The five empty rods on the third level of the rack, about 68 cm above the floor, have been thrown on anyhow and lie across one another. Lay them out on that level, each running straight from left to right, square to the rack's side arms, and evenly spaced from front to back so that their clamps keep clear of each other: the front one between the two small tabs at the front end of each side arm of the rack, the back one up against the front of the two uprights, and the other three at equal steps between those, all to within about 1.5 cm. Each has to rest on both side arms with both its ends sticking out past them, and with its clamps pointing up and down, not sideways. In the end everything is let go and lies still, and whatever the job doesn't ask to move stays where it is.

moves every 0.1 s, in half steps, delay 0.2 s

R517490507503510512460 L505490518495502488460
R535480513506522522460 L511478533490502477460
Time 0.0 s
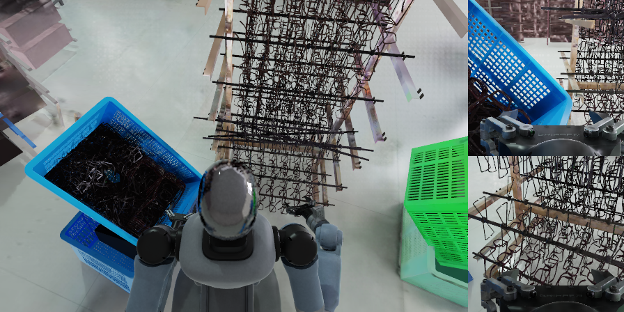C556 R585777376479557579596497528104e577740230 L452780373512528595599499488104e436724218

R548478518506528526460e490512505 L514462547492504475460e440532533
R548476518506528526460e500504504 L514462547494504472460e435536537
R547482512504526524463 L514464547492504475464
R547478514506526526474 L513466545492504475476
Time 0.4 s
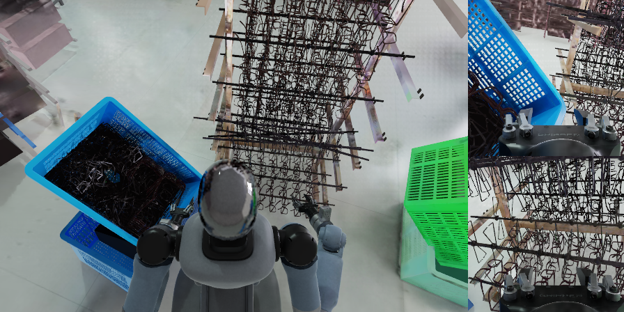C556 R592772380483551585598514512054e573743231 L454776380519533592597479487051e430730223

R546474519508526525488e487520513 L512462547494504474490
R548476518508528525500e495514510 L512466547492504473500
R545480515506526524500 L510464547492504473500
R545478517506526526500 L510464547492504475500e460548559
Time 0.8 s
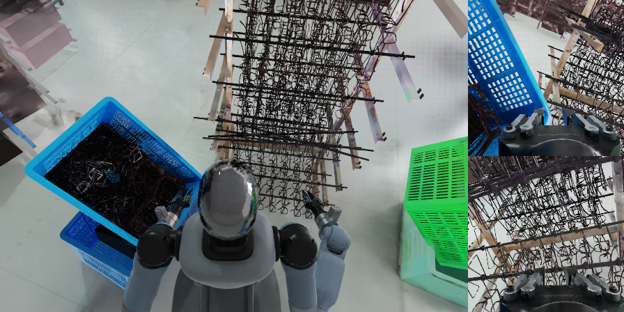C556 R601767383490544589594533494028e571747234 L457771389529535589590458487027e425739231

R546474519506528526500e514502505 L508466548492502475500e451540564
R545478517506526524500e516502505 L509470545490502475500
R539478515504524524500 L511470543490500475500
R541476517504524526500 L511466545490498473500e473538566
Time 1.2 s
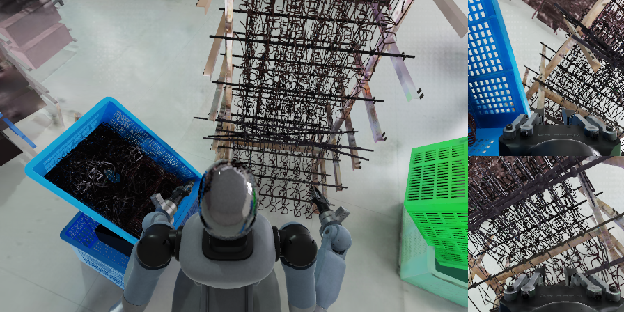C556 R610763386500539592584550478028e571749237 L460765397538535585579440489027e419749243

R541470517504524528500e518516521 L513466543488496471500e463528569
R541470517504524528500e526514522 L513470541484496475500
R541470517502522528500 L517468537484494473500
R539468517502520530500 L517464539484492471500e473522572
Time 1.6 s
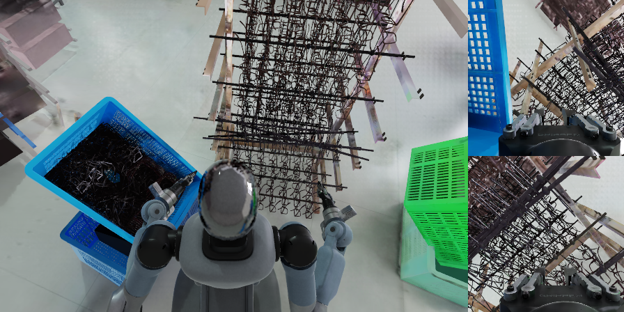C556 R618758389509538592566567466028e574753241 L463760405543536583566424499027e416757256

R541464517502518528500e556502524 L521466535482490471500e453508574
R541468517500518528500e577480508 L519470533480488475500
R539478511494518529500 L522468530478488476500
R537478511496516530500 L522462530480488475500e497522587
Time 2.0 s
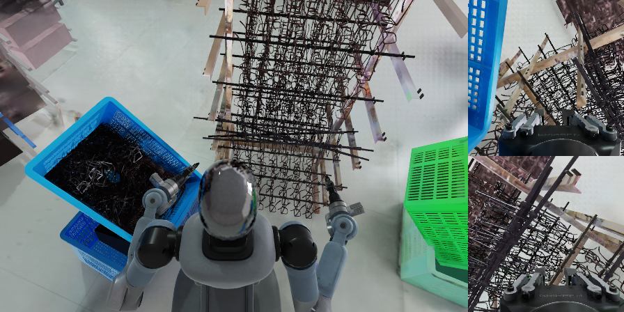C556 R626752393513540591544580459028e582755247 L466754412544539581548414515027e413762271

R537470513498514528500e571478517 L522460528480486475500e501518586
R541472513498516528500e573470515 L522466526478486476500
R539478509494514529500 L524464526478486476500
R537476511496514530500 L522466528478486476500
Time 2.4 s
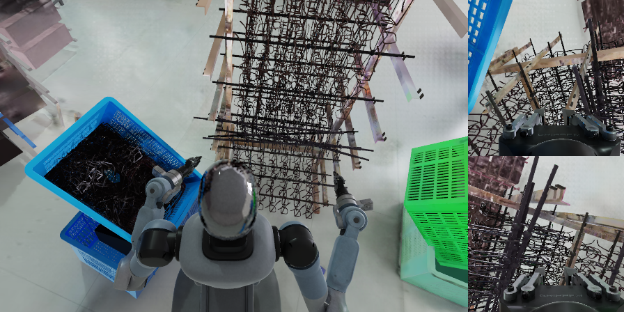C556 R632747395513545588520586453028e595752251 L470748417543544578529411534027e414766288

R539470513498516528500 L524464528478486476500
R539472513498516528500 L524466528478486476500e491488589
R525480508499508516500 L515476517489492485500e478484550
R512490503 L500494506
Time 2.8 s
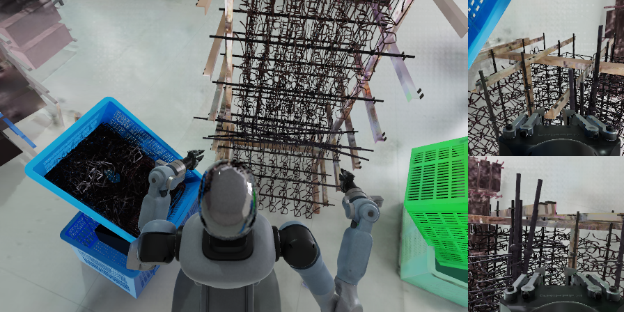C556 R639743397511551585496586449028e604750257 L475742422544549575508415551027e418768303

L502502500
hold
hold
hold
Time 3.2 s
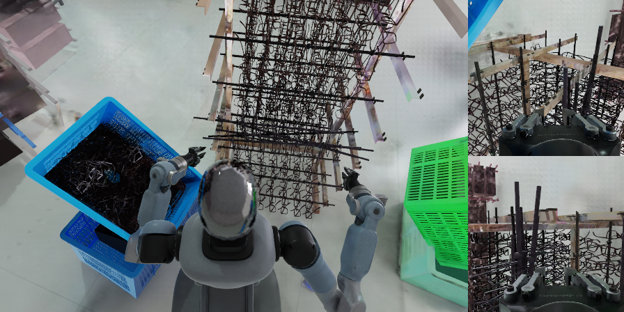C556 R640742398511551585494586450028e608749261 L475741423544550575507415552027e416767310

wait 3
R516492525494502500500 L500498532494504498500
R530486548488504499500 L501494564486506495500
R539478567486504499500 L497490590482508495500e462448613
R541482571484504499500 L499492596481508493500e456434612
R546482573484504499500e581436586 L492500603480508496500
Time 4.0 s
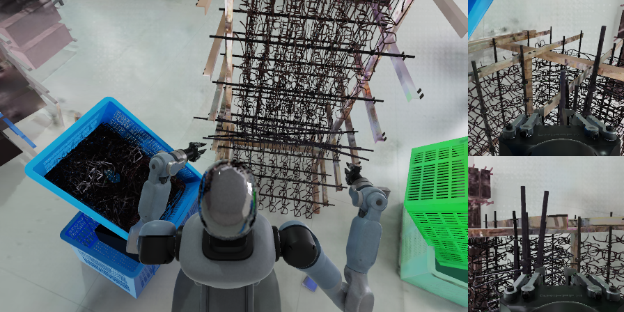C556 R645739406513556582493583444028e618743269 L477740432549555568507420559027e415762322

R545484571484504499500e572428583 L498506600480508496500
R543486563484506499500 L499506592482508495500e497442587
R538486555486506499500 L502508580484508495500e493442573
R522498530492502501500 L494508549490502499500
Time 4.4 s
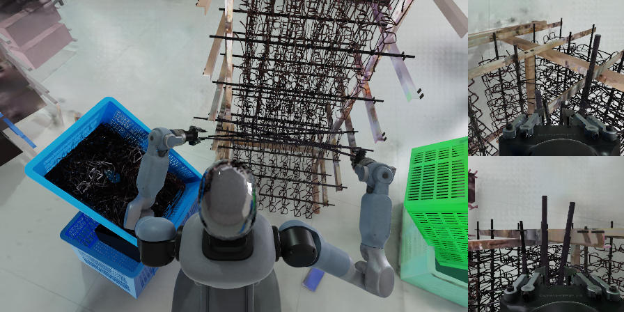C556 R654734420516565575492576436028e632731283 L477741451555561557509428569027e411752340

R511504509 L497504518
R500508500 L504500500
R498504500 L504498498
R498504500 L504498500
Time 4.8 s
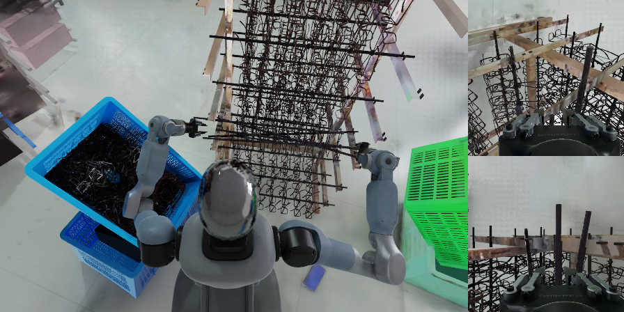C556 R657733424517567572492574433028e637723288 L475742457556564554509431572027e411746347

L504498500
hold
hold
hold
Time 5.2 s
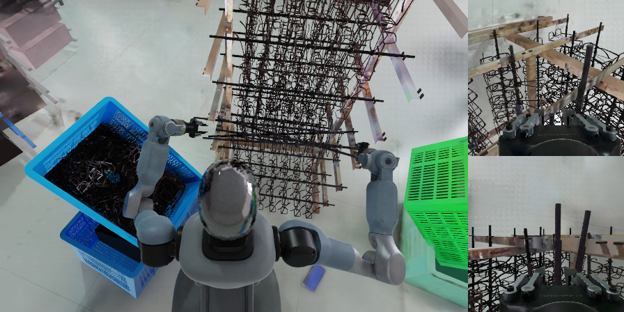C556 R657733424517567572492574433028e637723288 L476742457556563553509431572027e411746347

R501512508500502500493
R501518514500502500493
R503522512498502500495
R505514510e495514512
R502508506e493520513
R501506508
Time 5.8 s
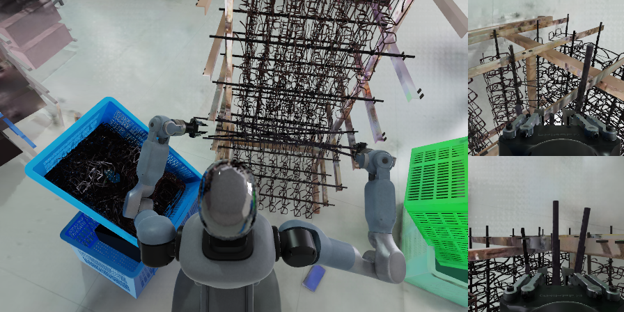C556 R657737426518567572491574433022e637723289 L476741457556563553509431572027e411746347

R503506508
R505508508
R505506510
R505506508e495514512
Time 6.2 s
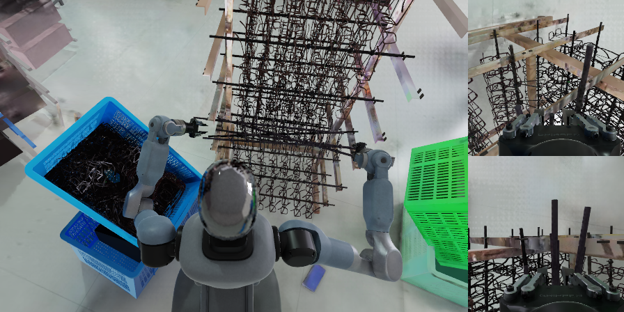C556 R657739428517568572490574433022e636725291 L476741457556563553509431572027e411746347

R502504504e493516511
hold
hold
hold
